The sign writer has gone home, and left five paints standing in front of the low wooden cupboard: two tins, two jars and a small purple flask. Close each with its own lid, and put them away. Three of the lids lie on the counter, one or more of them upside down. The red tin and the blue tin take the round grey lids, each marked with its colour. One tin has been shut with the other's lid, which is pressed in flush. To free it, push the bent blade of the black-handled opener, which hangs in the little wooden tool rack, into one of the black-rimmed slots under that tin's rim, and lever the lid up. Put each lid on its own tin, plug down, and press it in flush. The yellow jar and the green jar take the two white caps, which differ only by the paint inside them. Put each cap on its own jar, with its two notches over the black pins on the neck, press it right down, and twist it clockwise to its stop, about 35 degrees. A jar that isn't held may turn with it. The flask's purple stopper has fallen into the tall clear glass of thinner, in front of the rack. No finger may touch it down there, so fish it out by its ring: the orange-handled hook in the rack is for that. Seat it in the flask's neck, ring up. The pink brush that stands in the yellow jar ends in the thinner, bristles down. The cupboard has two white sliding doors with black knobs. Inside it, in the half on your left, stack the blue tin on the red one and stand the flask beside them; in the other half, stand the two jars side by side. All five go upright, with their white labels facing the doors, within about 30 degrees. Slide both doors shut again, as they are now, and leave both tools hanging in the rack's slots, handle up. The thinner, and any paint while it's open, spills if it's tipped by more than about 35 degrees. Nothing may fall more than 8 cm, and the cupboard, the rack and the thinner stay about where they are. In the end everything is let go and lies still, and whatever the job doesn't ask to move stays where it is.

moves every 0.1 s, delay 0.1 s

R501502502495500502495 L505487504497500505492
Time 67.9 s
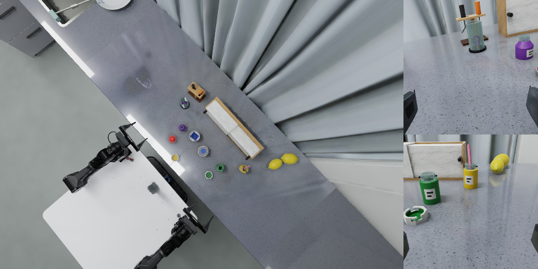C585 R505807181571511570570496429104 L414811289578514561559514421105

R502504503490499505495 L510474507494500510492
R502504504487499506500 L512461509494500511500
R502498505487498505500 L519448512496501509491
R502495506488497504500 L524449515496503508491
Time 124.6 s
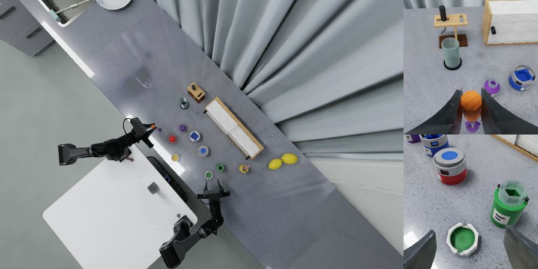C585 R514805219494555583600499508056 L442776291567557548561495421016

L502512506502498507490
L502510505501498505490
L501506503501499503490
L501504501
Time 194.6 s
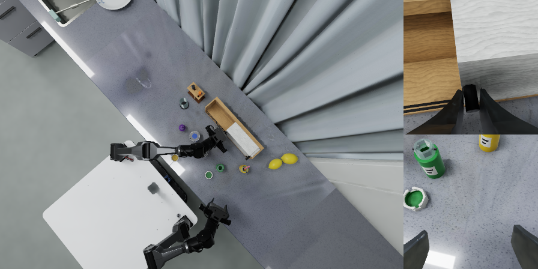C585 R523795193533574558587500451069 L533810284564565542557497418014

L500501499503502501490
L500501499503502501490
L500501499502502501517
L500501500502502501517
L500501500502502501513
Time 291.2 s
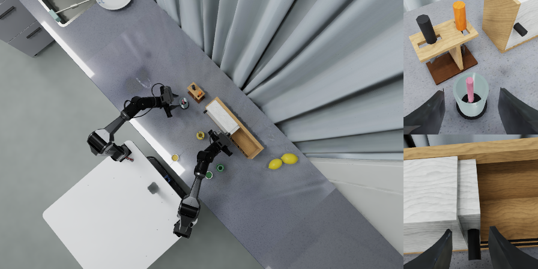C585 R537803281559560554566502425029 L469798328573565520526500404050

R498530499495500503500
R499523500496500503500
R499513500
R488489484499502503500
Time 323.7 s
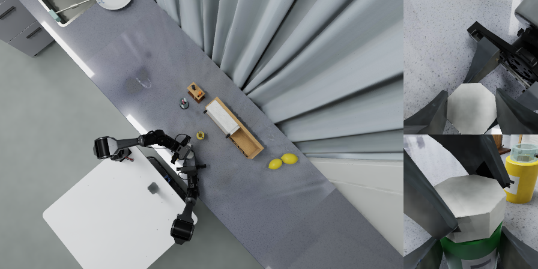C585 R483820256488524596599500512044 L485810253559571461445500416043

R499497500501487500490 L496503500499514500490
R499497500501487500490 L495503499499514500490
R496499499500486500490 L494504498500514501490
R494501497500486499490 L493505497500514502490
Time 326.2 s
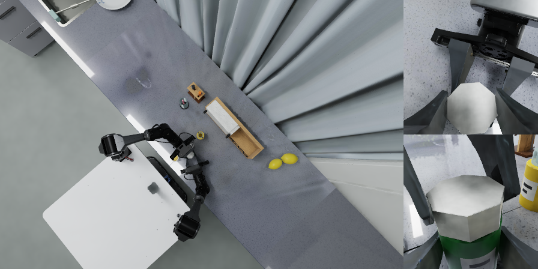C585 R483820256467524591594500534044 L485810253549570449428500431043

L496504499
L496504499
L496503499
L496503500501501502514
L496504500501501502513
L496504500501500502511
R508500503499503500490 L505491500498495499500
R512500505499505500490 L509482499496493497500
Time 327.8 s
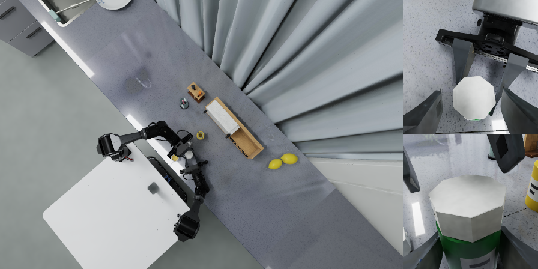C585 R483820257467525591594500534044 L482805256549571449428500431055

R530487518501516500490 L493494506
R531484518503517499490 L497501502499501501500
R524484515504512499490 L499504500
R526484515504514500490 L499505501
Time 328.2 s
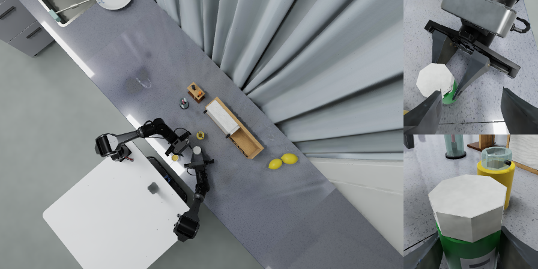C585 R494820262488529595599500513044 L480801258549571449428501431055

R530483517504516500490 L499505500
R522483514504511500490 L499505500
R525481512505513499490 L499505500
R529478512506515499490 L499505500
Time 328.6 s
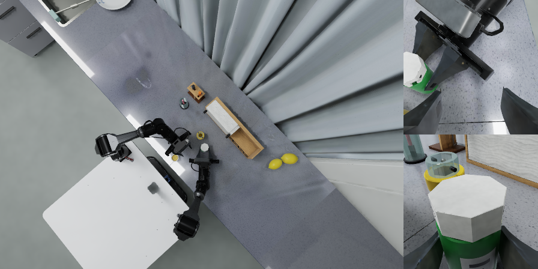C585 R505820266505531595600500494044 L480801258549571449428501431055

R535476512506518498490 L499505500
R538475511506520498490 L500504500
R537474509506520497490 L500504500
R536473507507520496490 L500503500
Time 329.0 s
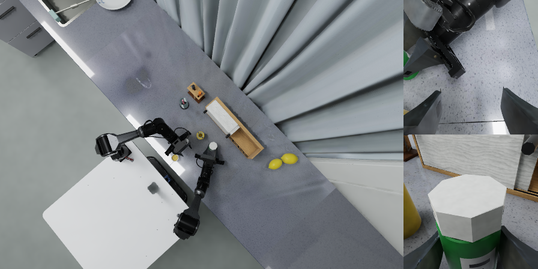C585 R518820267527533590596501471044 L480802258549571449428500431055

R535473504507520496490
R534473502507520495490
R535471499508520493490
R535469497508521492490
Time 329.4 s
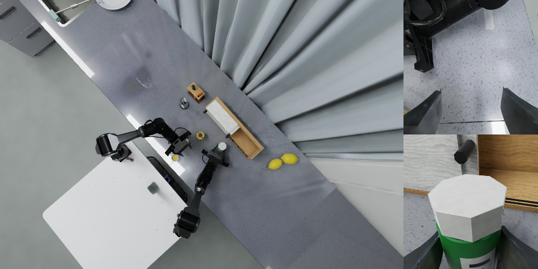C585 R530820267549535580585502447044 L480802258549571449427500431055

R534470493507521491490
R534471490506522491490
R523471494506515490490
R519472494505513490490
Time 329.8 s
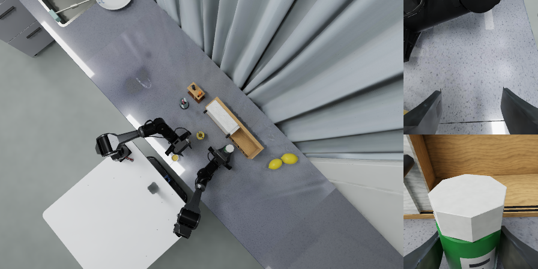C585 R541820263567534566569503428044 L480802258549571449427500431055

R517473493504512490490
R516472493503512490490
R514472493503511490490
R512472495503508490490
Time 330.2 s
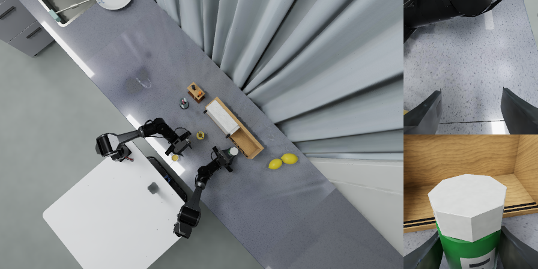C585 R546820259577534554556503417044 L480802258548571449427500431055

R510472497503506490490
R508472499503505490490
R507472499503504490490
R507472499502504490490
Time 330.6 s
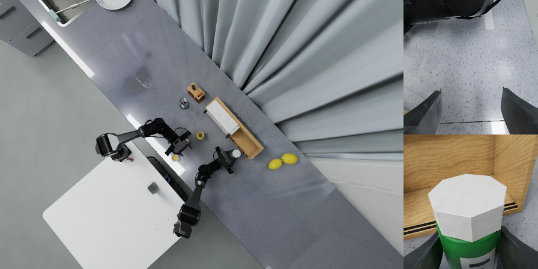C585 R549820256583533545547503412044 L480802258548571449427500431055

R506472500502503490490
R504472502502501490490
R502472505502499489490
R501472506502497489490
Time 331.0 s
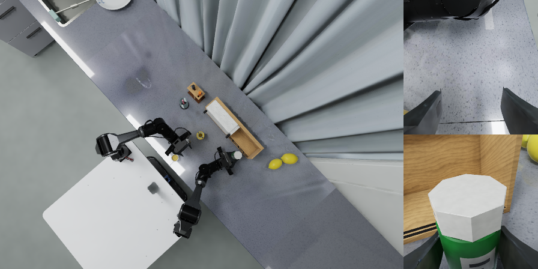C585 R551820254585533540541503409044 L480802258548571449427500431055

R500472507502496490490
R500472507502496490490
R500472507501496490490
R500474507501497491490
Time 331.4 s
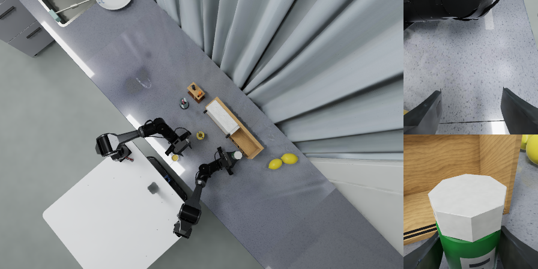C585 R551820254586532540542502409044 L480802258548571449427500431055

R499478506502497493490
R499483504501498495490
R499489502501498497490
R500495501
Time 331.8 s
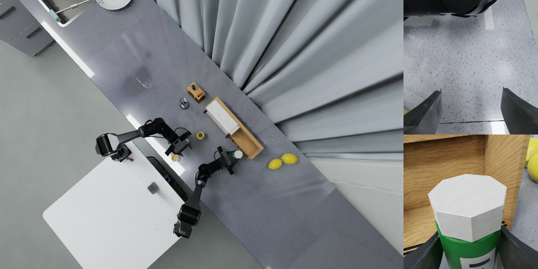C585 R552814256587526542544501410044 L480802258548571449427500431055

hold
hold
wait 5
R512503508
R525504515499499500490
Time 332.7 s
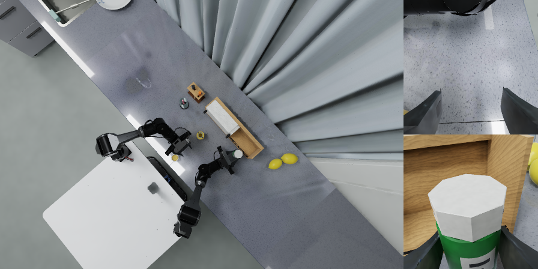C585 R552813256587525543545500411044 L480802258548571449427500431055

R524505513
R526509512
R526511512498501501490
R524509512
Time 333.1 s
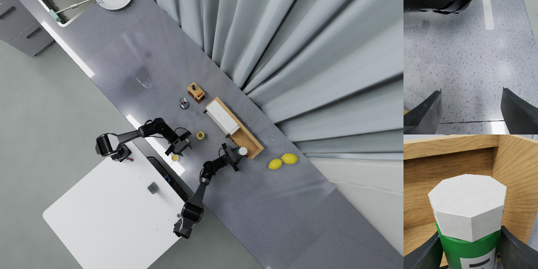C585 R559813261587524544545501411044 L480802258548571449427500431055

R521508510
R518507508
R516507506
R514506505
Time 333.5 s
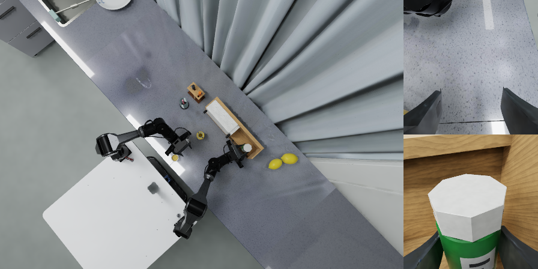C585 R565815265587524544545500411044 L480802258548571449427500431055

R512505504
R509503502
R508504502
R508505502
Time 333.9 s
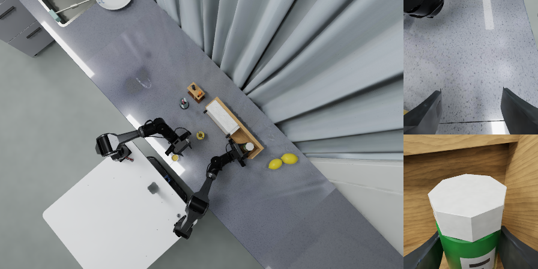C585 R568817267587525543545500411044 L480802258548571449427500431055

R508506503
R508505502501501501490
R506503501
R504501500
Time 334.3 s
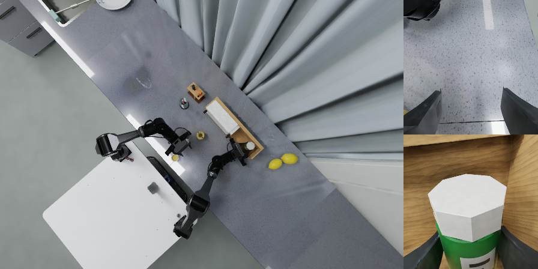C585 R570818268587525543545500410044 L480802258548571449427500431055

R503501499
R503501498
R503501498
R502501499
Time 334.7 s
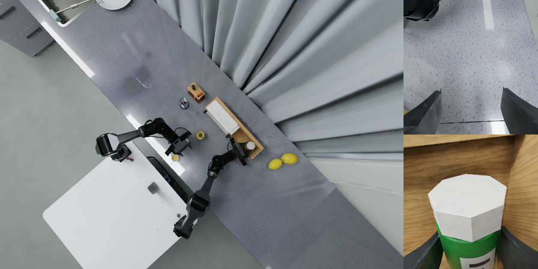C585 R570818268587524543544500410044 L480802258548571449427500431055

hold
hold
hold
hold
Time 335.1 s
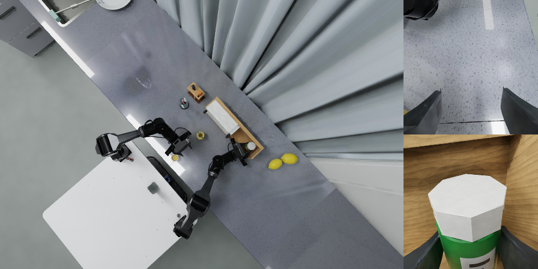C585 R571818267587524543544500410044 L480802258548571449427500431055

R500501500500500500514 L500486506502498497500
R500501500500500500509 L501472512503496495500
R500500500500500500506 L502460517504495492500
L493460524505489495500
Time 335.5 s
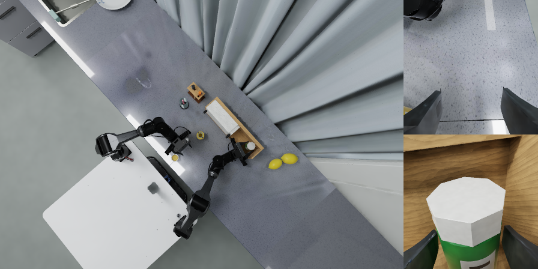C585 R571818267587524543544501410053 L480799260551570450429501430055

R499502500 L483467529504484498500
R499502500 L482478526503485500500
R488495494 L478485527502483502505
R477489488500501500500 L474491529501481504505
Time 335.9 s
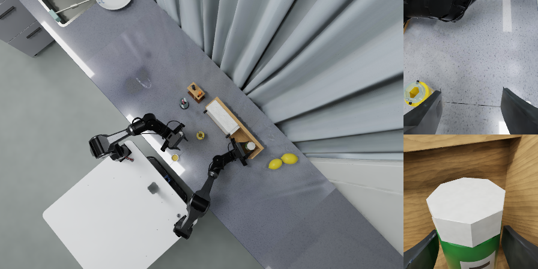C585 R571818267587524543544501410052 L475789268558570459439505421056

R478489488 L479495523501484504500
R473488486 L481496521501485503500
R468492482500500499500 L481498520501485503500
R463494477 L478498523501483504500
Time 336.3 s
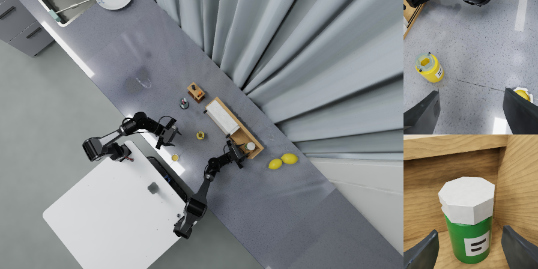C585 R564815263587524542543500410052 L468788274561573468452501412059

R459493487502495501500 L479496526502481502500
R457492498504490503500 L480496529502480501500
R460494505504489503500 L484496528503481500500
R461495514504487504500 L484497529503480500505
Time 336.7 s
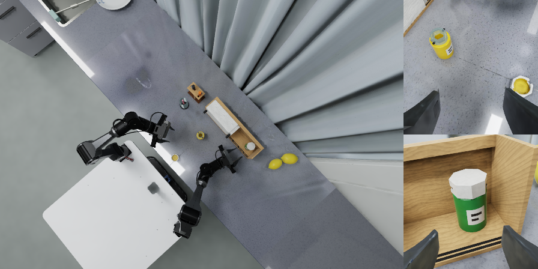C585 R552811258585525547547504412052 L460786280562575479469499405059

R461496520505485506500 L481497530503479499505
R467498519504486505500 L484498528503481499500
R466498519504485506500 L484498528504481499500
R462498519503484506500 L482498528504480499500
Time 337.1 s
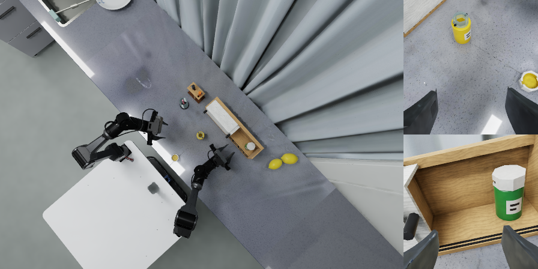C585 R540807264575525561559513421052 L453786285565576490487499401064

R465500517502486506500 L483498527504481499500
R462500516502486507500 L482498528503481499500
R459501515501485508500 L481499529503480499500
R462502513501486507500 L483499528504481499500
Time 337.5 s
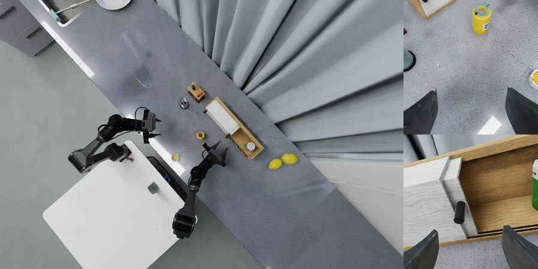C585 R529804270563527573570522432052 L445785290565576501504498400064

R460502512500486507500 L482503527504480498506
R457503511500486508500 L481505528504479498506
R459503509499487508500 L482506528504480498500
R457504507498486508500 L482516528504481499500
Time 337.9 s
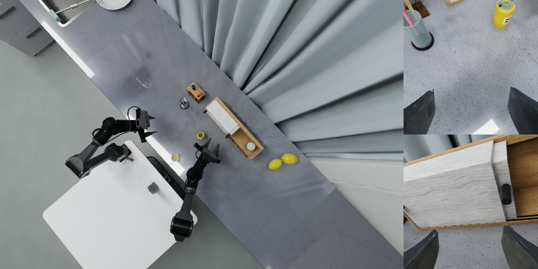C585 R516802274548530582578529444052 L438787293564576513523497403069

R456505506497486508500 L482525528504481499500
R457506505497487508500 L482529527504482500500
R457507502496487509500 L489517523505487500500
R454508501495487509500 L496504520506492500500
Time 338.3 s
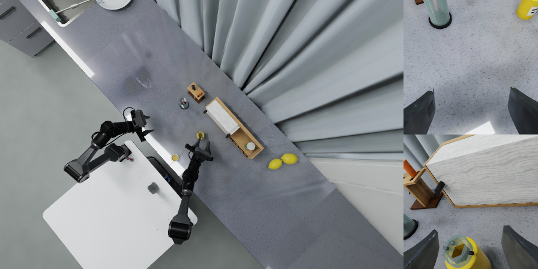C585 R502801276532534588583535457052 L432795296561576522539495408069

R456509500495488509500 L500497518506495500500
R455509498494488508504 L501496517506496500500
R455508496493488508500 L501497517506497500500
R456507496493489508500 L501497517506497501500
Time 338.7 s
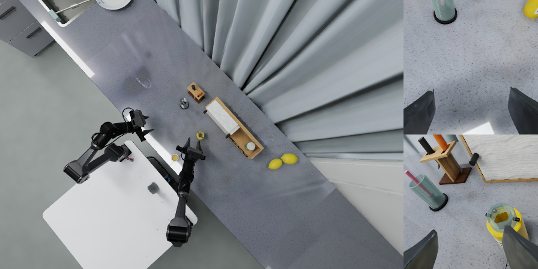C585 R488801275515540590586540467054 L431796296561576523541495409069

R456510493492489508500 L501497517506497501500
R456511491491489508500 L501497517506497500500
R458511491490490508500 L502497515505498500500
R458513488488491507500 L503497511504499500500
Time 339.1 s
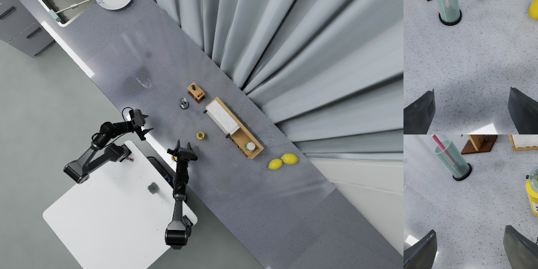C585 R474802272500549587587543476055 L431795298560575526543498410069

R458515485486492507500 L502499507
R462514485487493506500 L501499504
R464516483485494504500
R463518481483495503500
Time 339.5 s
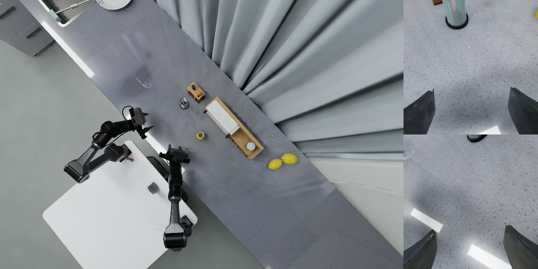C585 R461805267489560579587544479055 L431795301560575529544500410069

R468518483485496503500
R472523480482499500500
R474528477479501498500
R482528476478506495506
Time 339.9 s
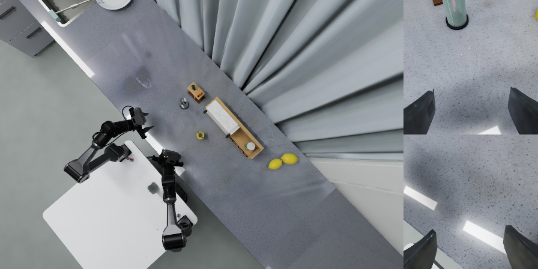C585 R452808260487573567588539475055 L431795301560575529544500410069

R489528475478509492506
R499527478481513489500
R506526481483515487500
R512522484486516486500
